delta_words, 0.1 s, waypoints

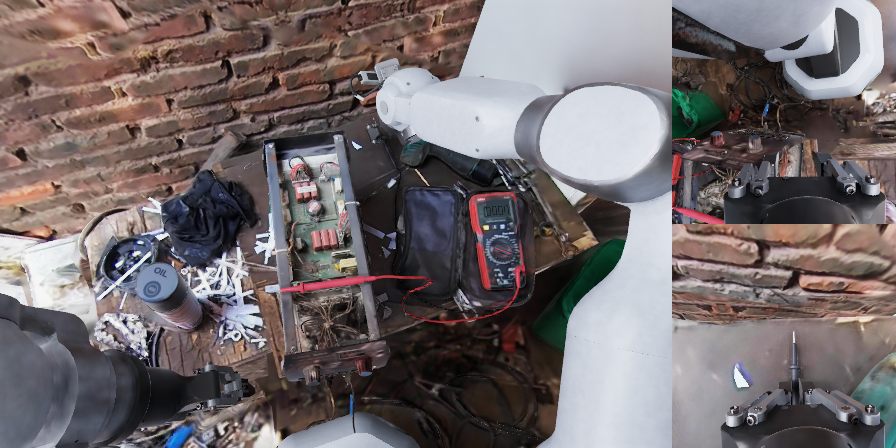R 106 767 586, -2 90 44, 94 -14 32, 9. L -118 527 32, 33 94 7, -92 33 -22, 39. Camera 772, 0 90 43, 100 0 0

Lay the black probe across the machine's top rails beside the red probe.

R up 40 near 10 close 9 L right 1 tipaway 0 open 1
